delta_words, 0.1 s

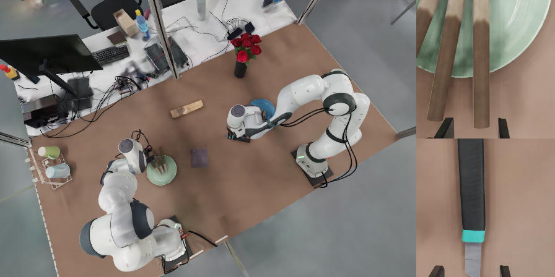R 150 1266 425, -1 100 -2, -24 -2 -97, 48. L -403 1241 272, -6 99 9, -79 0 -61, 41. Camera 1343, 0 96 29, 100 0 0

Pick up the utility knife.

R right 13 down 1 near 1 tipaway 1 tipright 1 L close 1
